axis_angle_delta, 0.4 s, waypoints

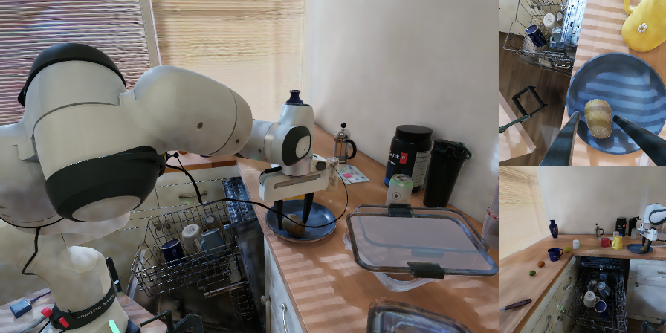R 442 -313 39, -1 0 -100, 80 -60 -1, 66. Camera -174 -577 517, 76 50 -40, 53 -84 -4

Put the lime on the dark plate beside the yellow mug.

position: -0.4 3.0 7.6; rotation: 0.12 -0.59 0.80 0.5; gripper: 6.7
